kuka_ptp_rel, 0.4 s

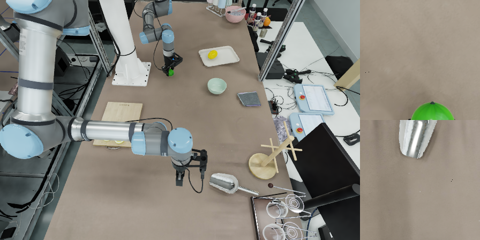R joints 91 -101 100 -89 135 2, 416 -835 199, 1 -1 -100, -5 -100 1, 88. L joints -16 -139 -90 -87 -101 -41, 293 -28 45, -1 0 -100, -61 -79 0, 49. Camera 424 -1105 1016, -3 56 -83, 100 5 0

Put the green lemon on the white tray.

L: PTP_REL {A1 -0.27, A2 0.00, A3 -0.81, A4 0.86, A5 -0.20, A6 0.19}
L: GRIP(9.4)
